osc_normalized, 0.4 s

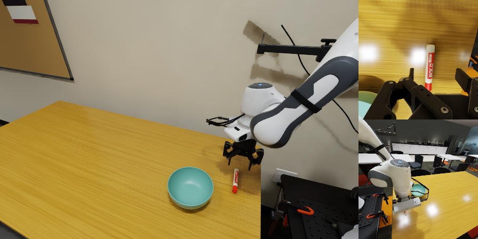R 393 -162 74, 1 1 -100, -100 0 -1, 75. Camera 448 391 612, 29 -79 -53, -94 -34 0

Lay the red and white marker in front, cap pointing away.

[0.003, 0.007, -0.144, -0.009, -0.004, -0.003, -0.03]
